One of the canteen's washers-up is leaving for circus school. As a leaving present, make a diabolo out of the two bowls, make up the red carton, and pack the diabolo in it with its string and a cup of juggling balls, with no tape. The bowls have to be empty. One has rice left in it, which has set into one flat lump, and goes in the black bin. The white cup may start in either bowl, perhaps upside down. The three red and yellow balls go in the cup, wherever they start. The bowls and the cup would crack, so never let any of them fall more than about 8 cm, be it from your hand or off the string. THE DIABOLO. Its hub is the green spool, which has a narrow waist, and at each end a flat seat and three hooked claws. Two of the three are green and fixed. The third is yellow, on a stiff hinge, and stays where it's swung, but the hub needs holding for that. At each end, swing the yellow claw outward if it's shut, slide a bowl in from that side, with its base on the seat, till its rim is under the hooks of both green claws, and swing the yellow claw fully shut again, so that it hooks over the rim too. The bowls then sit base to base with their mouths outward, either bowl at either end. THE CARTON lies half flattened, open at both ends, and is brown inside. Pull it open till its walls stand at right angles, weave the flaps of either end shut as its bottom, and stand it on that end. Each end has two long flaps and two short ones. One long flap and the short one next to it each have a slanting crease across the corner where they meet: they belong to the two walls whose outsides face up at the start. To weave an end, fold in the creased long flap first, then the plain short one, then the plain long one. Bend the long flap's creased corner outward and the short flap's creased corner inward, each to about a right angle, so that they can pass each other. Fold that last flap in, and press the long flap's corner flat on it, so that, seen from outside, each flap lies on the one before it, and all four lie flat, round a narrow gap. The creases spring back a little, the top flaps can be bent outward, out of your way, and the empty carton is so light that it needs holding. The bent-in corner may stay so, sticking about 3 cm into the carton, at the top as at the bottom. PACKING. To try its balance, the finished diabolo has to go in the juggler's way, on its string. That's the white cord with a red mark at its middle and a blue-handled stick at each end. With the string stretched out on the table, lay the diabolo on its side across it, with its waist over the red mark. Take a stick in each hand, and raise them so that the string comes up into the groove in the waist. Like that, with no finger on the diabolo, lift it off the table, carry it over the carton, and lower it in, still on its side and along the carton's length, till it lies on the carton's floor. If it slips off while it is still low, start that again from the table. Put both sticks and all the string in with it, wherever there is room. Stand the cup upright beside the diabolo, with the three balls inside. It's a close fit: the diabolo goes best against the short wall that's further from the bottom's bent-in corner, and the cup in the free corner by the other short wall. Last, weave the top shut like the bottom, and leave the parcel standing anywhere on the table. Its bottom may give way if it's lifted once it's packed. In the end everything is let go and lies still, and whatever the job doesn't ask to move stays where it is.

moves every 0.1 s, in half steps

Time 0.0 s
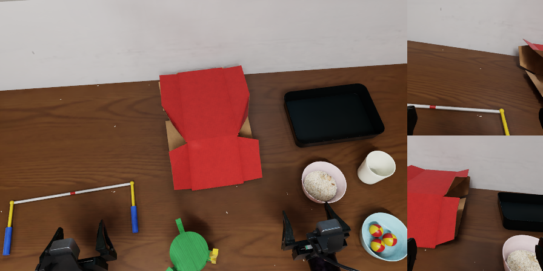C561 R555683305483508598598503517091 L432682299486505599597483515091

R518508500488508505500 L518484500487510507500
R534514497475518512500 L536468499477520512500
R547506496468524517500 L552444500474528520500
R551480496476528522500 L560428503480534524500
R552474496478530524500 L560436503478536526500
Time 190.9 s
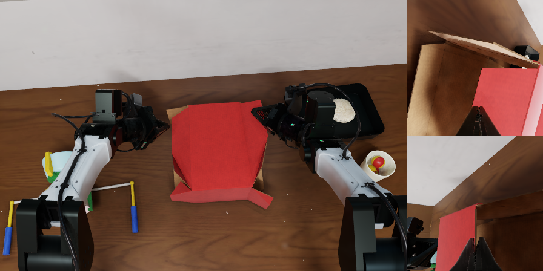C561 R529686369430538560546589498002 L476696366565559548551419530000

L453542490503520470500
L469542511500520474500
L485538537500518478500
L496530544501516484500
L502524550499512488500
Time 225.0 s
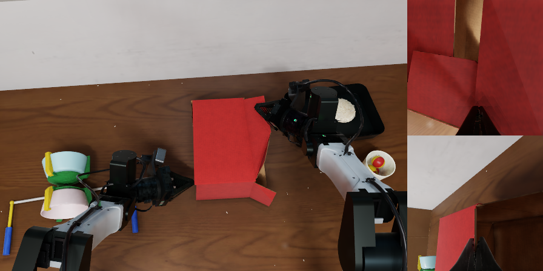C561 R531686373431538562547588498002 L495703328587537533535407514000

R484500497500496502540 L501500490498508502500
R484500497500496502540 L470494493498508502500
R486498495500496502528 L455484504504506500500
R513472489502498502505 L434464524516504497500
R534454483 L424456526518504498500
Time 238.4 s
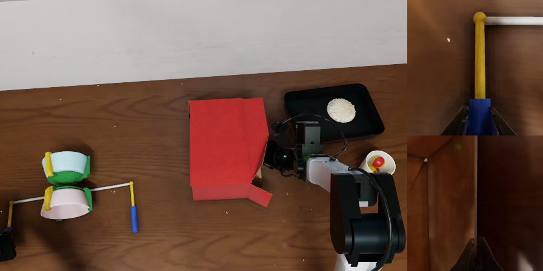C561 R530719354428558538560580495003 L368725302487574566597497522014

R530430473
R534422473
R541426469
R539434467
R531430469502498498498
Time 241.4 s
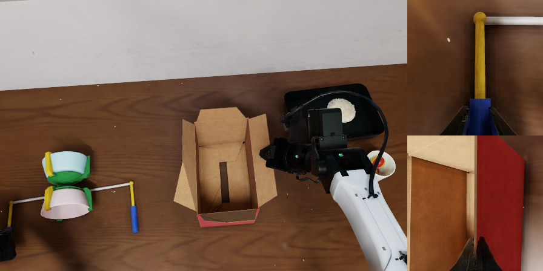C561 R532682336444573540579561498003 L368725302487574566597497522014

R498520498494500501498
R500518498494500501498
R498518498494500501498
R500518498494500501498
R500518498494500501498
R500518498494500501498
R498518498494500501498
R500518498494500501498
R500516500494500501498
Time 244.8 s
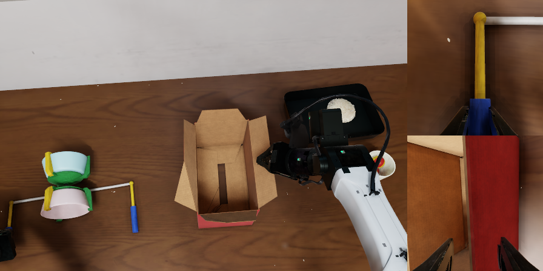C561 R535682331444577531579561491034 L368725302487574566597497522014

R552368502518500500500
R536382477519496494509
R520400454519494490509
R509412437517494487500
R509430461517496489500
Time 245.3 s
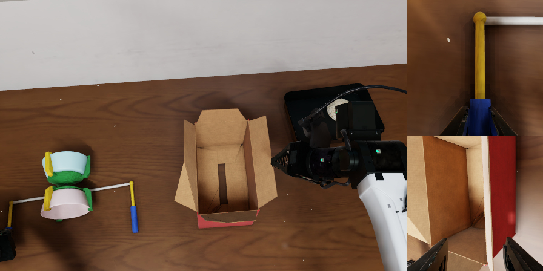C561 R539668323445578529580559490042 L368725302487574566597497522014

R507438460515498485500
R504444448510498483500
R504442430508498479500
R502442454513496483500
R490450457512498481500
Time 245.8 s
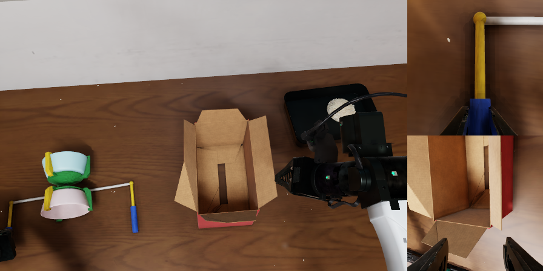C561 R539661311451583527585553492042 L368725302487574566597497522014

R476464450504498478500
R467468435500498474500
R484466458506504480500
R478474470508506481500
R464486471504506476500
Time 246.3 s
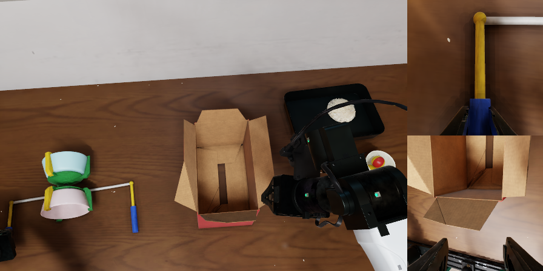C561 R531659299460590519591541496042 L368725302487574566597497522014

R447492461500506474500
R467488481504510480500
R469494489508514479500
R459500486510514477500
R444502477512510475500
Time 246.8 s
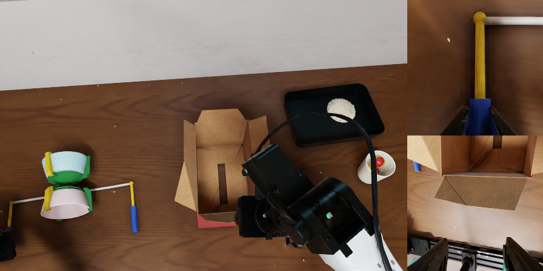C561 R520660291471594516595530499042 L368725302487574566597497522014

R466496493512514481500
R466494495517516483500
R457494492523514486500
R439496483525508484500
R458492498523512490500
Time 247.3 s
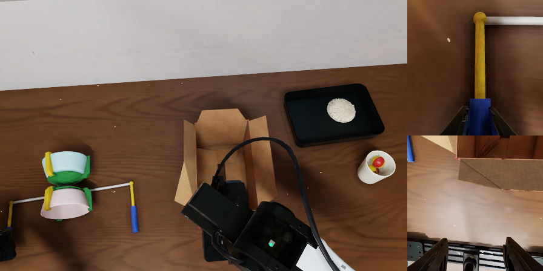C561 R507665283484597519599515503042 L368725302487574566597497522014

R455492504529512494500
R448492502534510499500
R430498492536506499500
R454498502528508498500
R456508516528510500500
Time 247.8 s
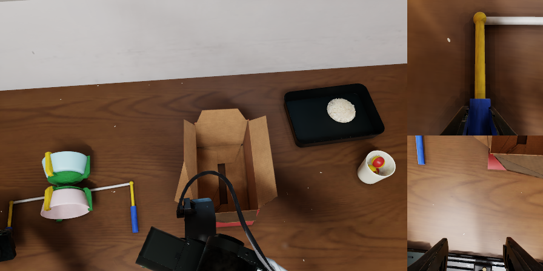C561 R495668279487594531599512505042 L368725302487574566597497522014

R448514524530508503500
R438530519532504499500
R464528517525504494500
R474536528521506494500
R469538539520506496500
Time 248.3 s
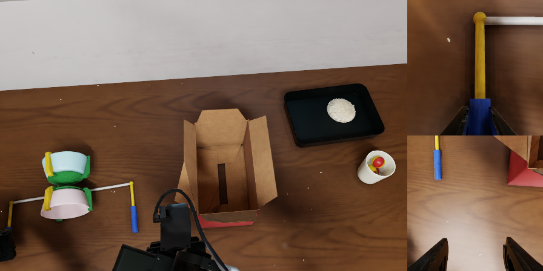C561 R483674281484590542599514507042 L368725302487574566597497522014

R460552545520504496500
R479544534517502491500
R481542536517502491500
R472540544519500494500
R466554549519500492500
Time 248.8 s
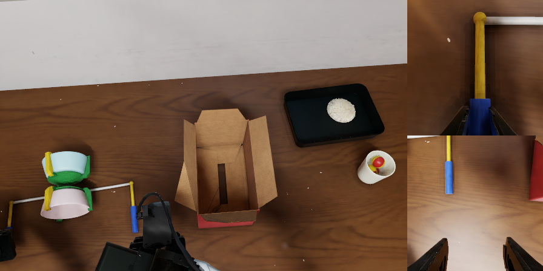C561 R473685286483587547599515508042 L368725302487574566597497522014

R485546539515500489500
R484544541515500489500
R476542548517502493500
R469554556519502492500
R482540547517502491500
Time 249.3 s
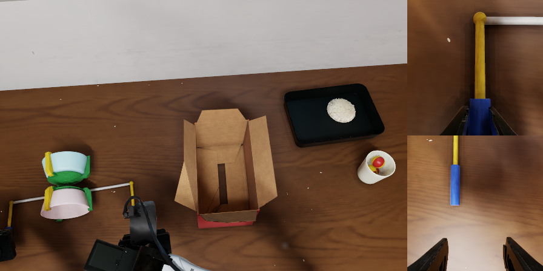C561 R466697291484585550599512511042 L368725302487574566597497522014

R480534548517502491500
R471530554518502496500
R463538557518504496500
R471524552516504495500
R472510548518504498500
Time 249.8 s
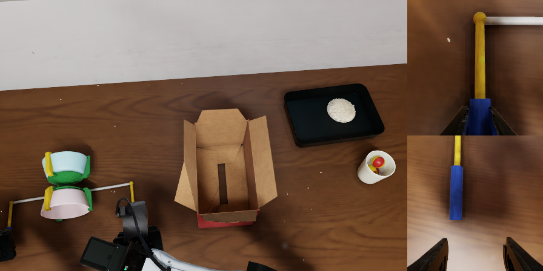C561 R460709296488584553599507512042 L368725302487574566597497522014

R470498548518504502500
R472498548518504502500
R478502544516504499500
R482498543516504499500
R485494539514504501500
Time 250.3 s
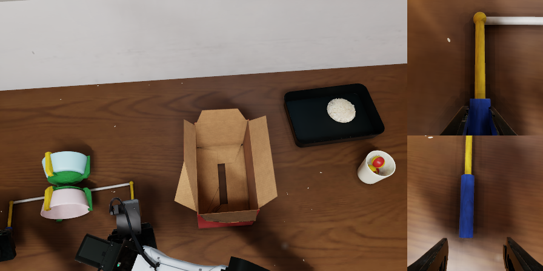C561 R456714299487582555599506513042 L368725302487574566597497522014

R485490539514504501500
R485488537514504501500
R485490537514504501500
R487492537514506501500
R491488535514506501500
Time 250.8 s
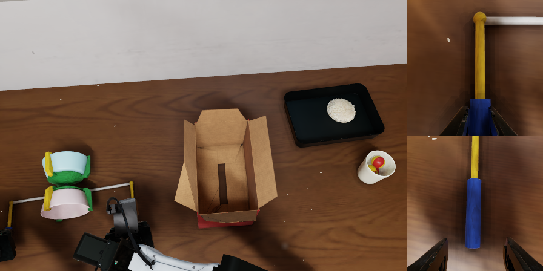C561 R454716300487582556599506514042 L368725302487574566597497522014

R493484534514506501500
R495478532512506503500
R493478530512504503500
R495478530512504503500
R496478528512504503500
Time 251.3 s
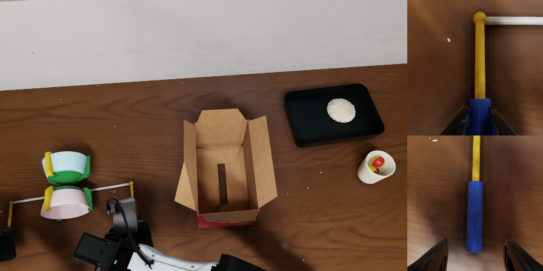C561 R453717301487581557599506514042 L368725302487574566597497522014

R498480528512506501500
R498480528512506501500
R498480528512506501500
R498480526510506501500
R498480526510506501500
R498480528510506501500
R500482526510506501500
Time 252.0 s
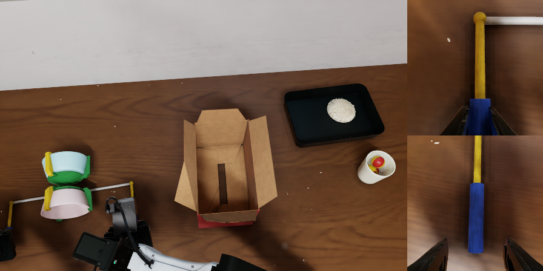C561 R453716301487581557599506514042 L368725302487574566597497522014

R500482526510506501500
R500484526510506501500
R500484526510506501500
R500484526510506501500
R502484526510506501500
R500484526510506501500
R500484522510504501500
R498486520508504501500
R498486518508504501500
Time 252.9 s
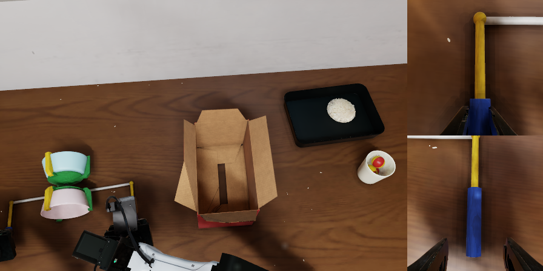C561 R453716302487580558599506513042 L368725302487574566597497522014

R496486518508504501500
R498486518508504501500
R498486518508504501500
R499488516508504501500
R499488516506502501500
R491502535506502501500
R486512551506502501500
R488514551506500501500
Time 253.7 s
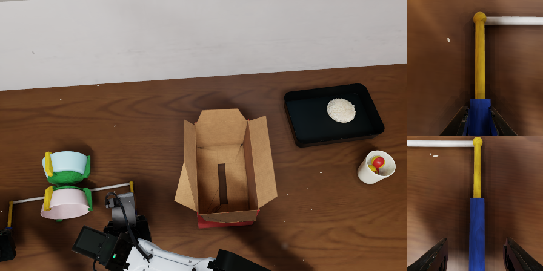C561 R452717305487580559599507512042 L368725302487574566597497522014

R492516545
R487512535
R485510531
R488508527
R490504525
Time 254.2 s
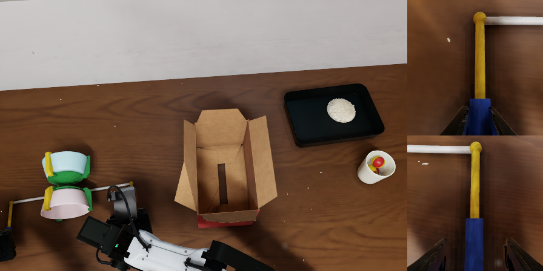C561 R451722311488580559599505513042 L368725302487574566597497522014

R490502523
R490502523
R492504523
R492504525
R492502523
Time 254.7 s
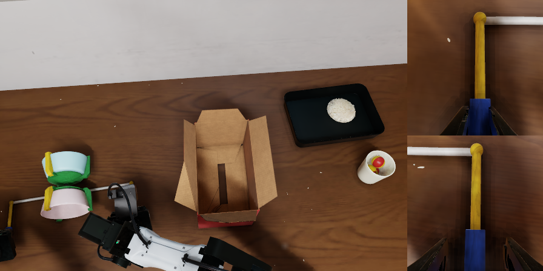C561 R451724313488580559599505513042 L368725302487574566597497522014

R492498519
R493494515
R493492513
R493492513
R493492513
R493492513
R493492513
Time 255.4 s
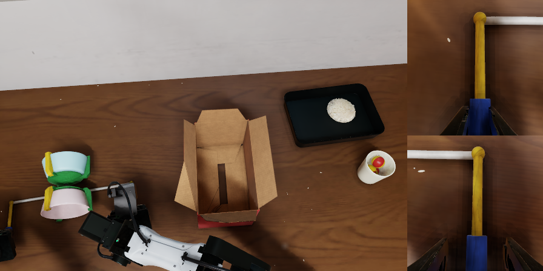C561 R450725314487579559599506513042 L368725302487574566597497522014

R497494512
R499496508
R499498506
R500498504
R500498504
R500498504
R500498504
R500498504
R500498504
hold
R500498504
R500498504
R500498504
R500498504
R500498504
R500496504
R502496504
R502496504
R502498502502502500460
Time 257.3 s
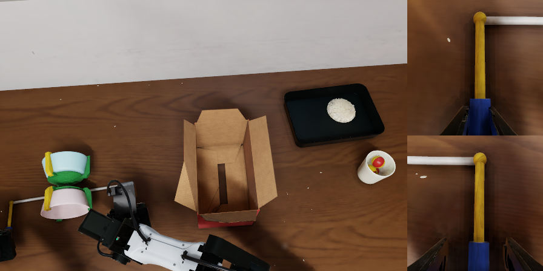C561 R450724315487579560599506513031 L368725302487574566597497522014

R500496502502502500460
R500496502502500500482
R498498500502500500487
R498498500502500500487
R498498500502500500487
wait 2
R498466502502492500490 L518468502502504500490
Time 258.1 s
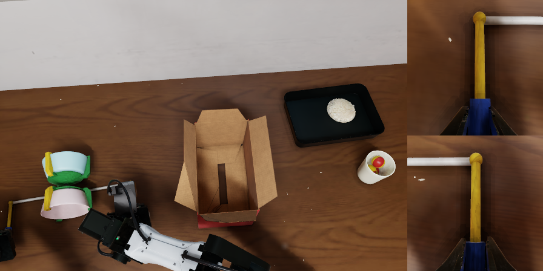C561 R450724316487578561599506513014 L368725302487574566597497523014

R496434506504486500490 L534436503504508500490
R497412506504480502490 L528414504506512503490
R496390500503474506490 L513402513511516507490
R498372498505474508490 L495402514513516511490
R508374501507476507490 L487396515515514513490
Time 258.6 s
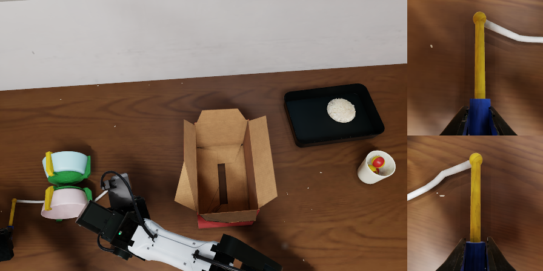C561 R449712318480576561597506524014 L374715301495575566598492517014

R512398499506476504490 L487398515517514513490
R516420495506474503490 L485402515519514514490
R512430495506472503490 L491410511517514513490
R507428493506470503490 L497414512517516513490
R497420492506468504490 L507410513519516514490
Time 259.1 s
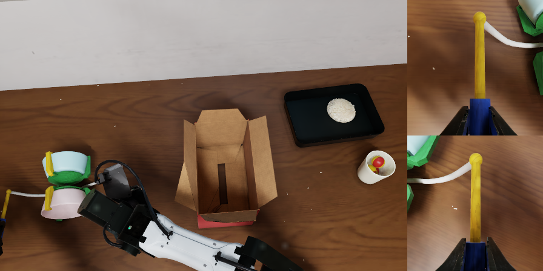C561 R448700319469573561592506539014 L376703303500571570599492508014

R491416491508466505490 L513408515519518514490
R485416493507464507490 L519410516519518512490
R479416492509466509490 L521414518519518512490
R472414494509466511490 L524420520519516512490
R468408493511466513490 L530424521521518510490
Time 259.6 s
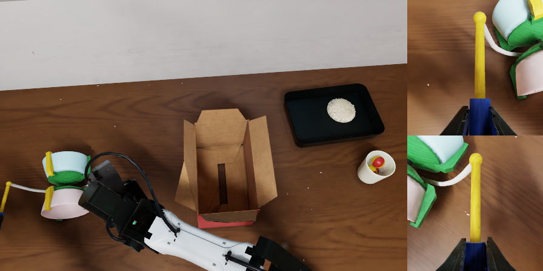C561 R445694319458572556582504557014 L381692304506567574600492499014

R466404495511470517490 L530430521519516510490
R468406495511474517490 L526434520519514510490
R478406494509482517490 L521436518517510510490
R484406495509488517490 L515434513517508508490
R489398493509492517490 L511426511515506507490
